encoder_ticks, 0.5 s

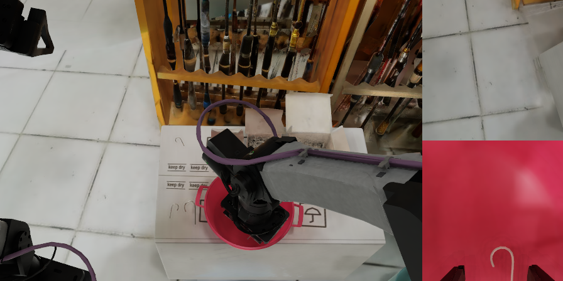R joints 55 107 64 -43 6 82, 202 -49 31, 11 -2 -99, -44 -90 -4, 31. L joints 13 74 90 -78 5 11, 275 362 312, 48 2 -88, 2 -100 -2, 90. Camera -73 -47 676, 56 16 -82, 27 -96 0
2679,3269,2772,1553,2115,2976,31,2201,2891,3075,1160,2105,2176,90

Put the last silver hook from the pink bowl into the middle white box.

2679,3273,2772,1553,2106,2989,29,2201,2891,3075,1160,2105,2176,90
